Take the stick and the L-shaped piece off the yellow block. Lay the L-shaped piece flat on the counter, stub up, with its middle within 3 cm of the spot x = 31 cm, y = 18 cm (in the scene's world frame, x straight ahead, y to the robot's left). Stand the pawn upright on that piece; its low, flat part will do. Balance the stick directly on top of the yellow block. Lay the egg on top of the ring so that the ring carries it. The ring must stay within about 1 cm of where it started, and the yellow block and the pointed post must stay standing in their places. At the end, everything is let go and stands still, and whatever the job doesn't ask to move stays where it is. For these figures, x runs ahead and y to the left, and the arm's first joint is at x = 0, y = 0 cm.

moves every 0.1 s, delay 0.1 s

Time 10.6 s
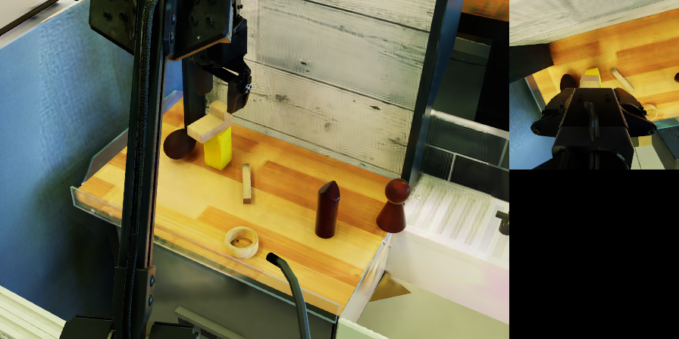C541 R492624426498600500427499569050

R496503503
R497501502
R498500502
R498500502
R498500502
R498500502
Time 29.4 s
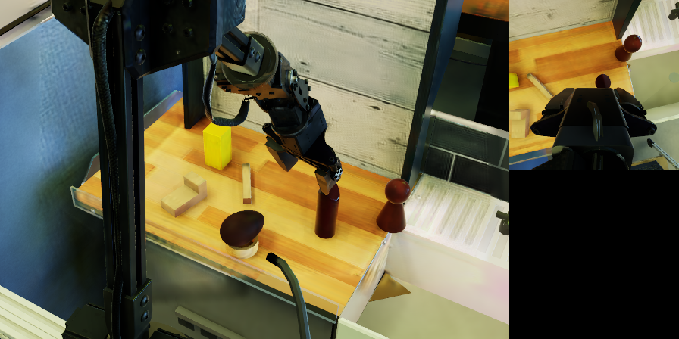C541 R521625391528592528425503567050

R542498504497493504500
R540498504497494504500
R535501502497495504500
R529503502498495503500
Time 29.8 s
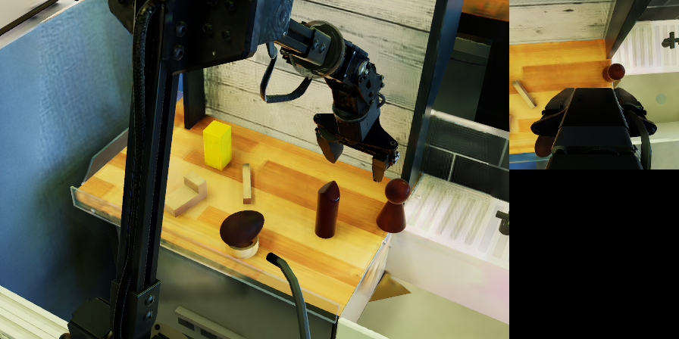C541 R535623394520594527417502555050

R524504501498496503500
R519504501498497503500
R515502501499498502500
R510501501
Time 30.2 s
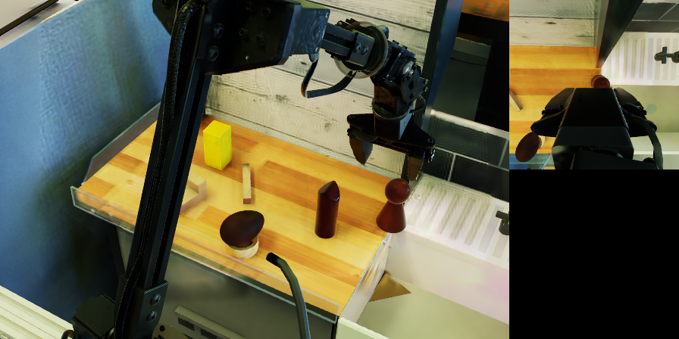C541 R543625395516595525413502549050

R506503501500499502500
R505505501500498502500
R505506501499498501500
R505506501
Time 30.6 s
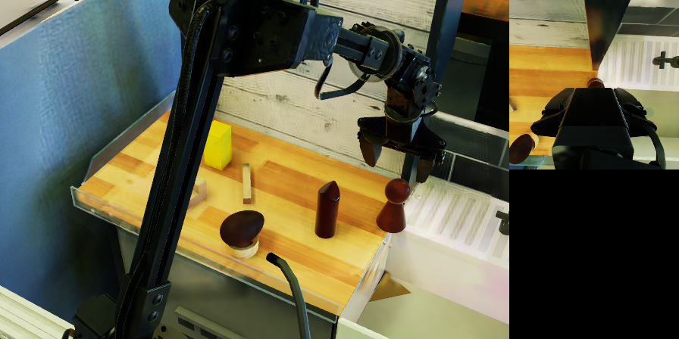C541 R546626395514596525411501546050

R504506502500498501500
R503504501
R502501501
hold
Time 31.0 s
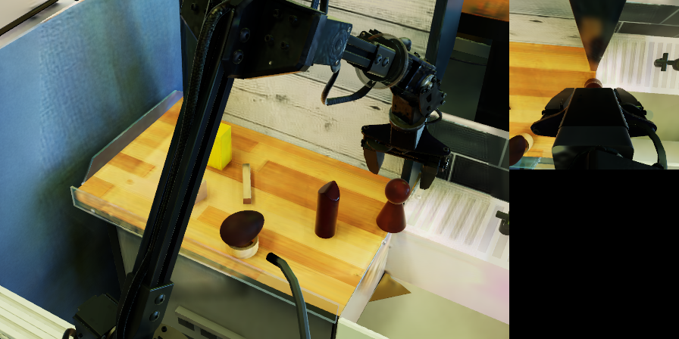C541 R547628395513596525410501544050

R501498501
R500499501
R500498502
hold
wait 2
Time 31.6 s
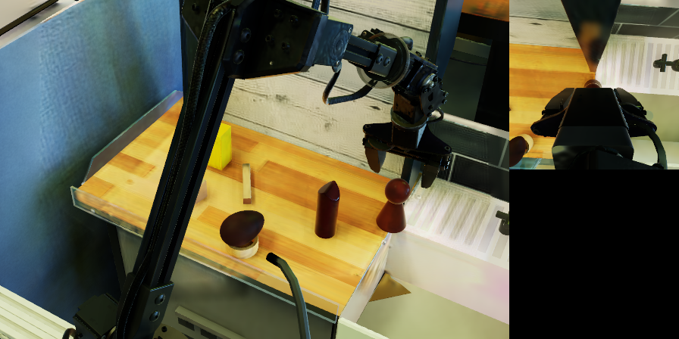C541 R547628395513596525410501544050

hold
R498509501
R496517504500499500500
R495522503
R496524502
R498518501
